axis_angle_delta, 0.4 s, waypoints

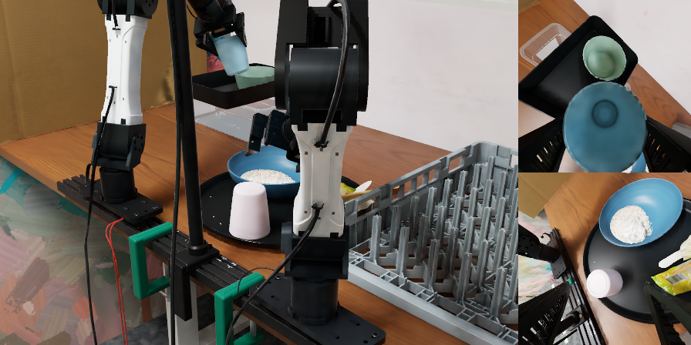R 170 2 148, 11 70 -71, 75 -52 -40, 93. L 436 426 244, 58 5 -81, 53 -78 34, 73. Camera -522 -701 546, 63 67 -40, 73 -68 -1

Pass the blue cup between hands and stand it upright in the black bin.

right position: -2.6 -0.5 -1.4; rotation: -0.78 -0.57 0.24 16.8; gripper: 9.4
left position: 1.8 6.8 -1.8; rotation: 0.99 0.15 -0.09 17.4; gripper: 5.5
